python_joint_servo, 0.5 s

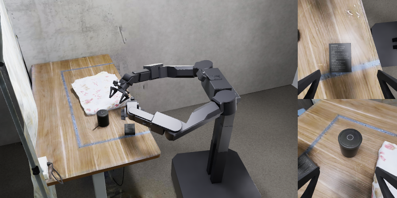R joints -74 31 63 -74 -72 0 53, 758 -113 157, 61 49 -63, 62 -78 -1, 99. L joints 79 -19 -67 54 89 -63 -86, 657 65 117, -4 -42 -91, -100 10 0, 99. Torso joints 100. Base. Camera 769 1517 1263, -12 -82 -56, -99 15 0
right.servo_j([-1.299, 0.539, 1.106, -1.296, -1.259, 0.005, 0.918])
right.gripper.move(0.099)
left.servo_j([1.379, -0.339, -1.163, 0.942, 1.555, -1.102, -1.506])
left.gripper.move(0.099)
torso.move(0.100)
base.move(0.000, 0.000, 0.000)

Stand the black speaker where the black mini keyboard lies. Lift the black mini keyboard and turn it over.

base.move(0.021, 0.013, -0.010)
